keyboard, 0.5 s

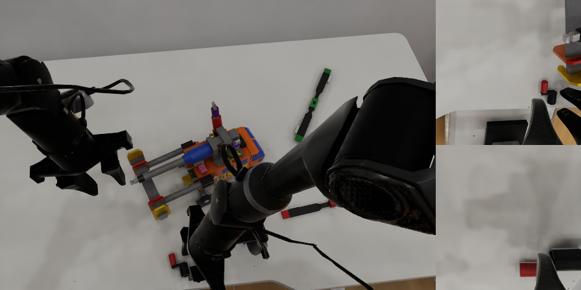R -43 684 170, -33 94 -10, 29 0 -96, 38. L -173 539 259, 24 97 -6, 94 -22 27, 39. Camera 718, 0 86 51, 100 0 0

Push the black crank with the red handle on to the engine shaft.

R> a5 f13 s1 L> x1
